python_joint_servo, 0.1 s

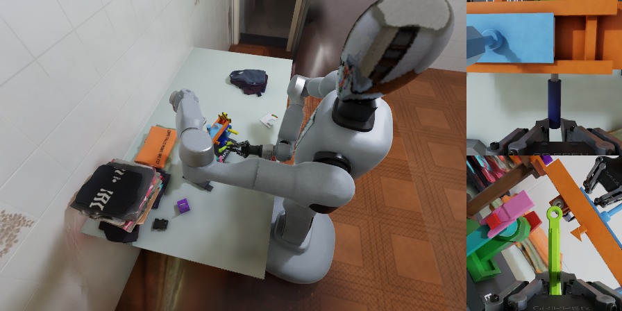R joints -29 47 -81 110 22 -28 79, 425 -88 116, 98 18 -9, 17 -54 82, 12. L joints -27 -77 81 -66 13 -37 58, 602 -27 165, 15 -11 -98, 12 99 -9, 13. Camera 134 540 1041, 21 -53 -82, -93 -38 0
right.servo_j([-0.499, 0.820, -1.412, 1.920, 0.380, -0.490, 1.379])
right.gripper.move(0.012)
left.servo_j([-0.470, -1.349, 1.411, -1.151, 0.226, -0.642, 1.004])
left.gripper.move(0.013)

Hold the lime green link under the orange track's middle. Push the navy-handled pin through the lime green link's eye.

right.servo_j([-0.541, 0.826, -1.359, 1.890, 0.358, -0.483, 1.357])
right.gripper.move(0.000)
left.gripper.move(0.000)
